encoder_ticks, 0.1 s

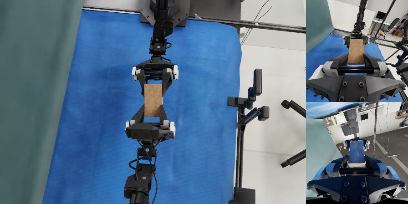R joints -1 13 55 -2 -79 -169, -2 -27 195, -4 98 18, -98 -7 20, 46. L joints -2 -6 51 -6 -38 -7, -6 23 193, 2 -97 -23, -98 -6 20, 46. Camera -36 287 1166, 3 -28 -96, -99 -12 0
2039,2198,2675,2028,1153,130,46,2028,1980,2624,1983,1621,1963,46

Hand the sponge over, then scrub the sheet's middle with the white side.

2042,2197,2676,2032,1158,129,69,2028,1972,2623,1984,1619,1968,0
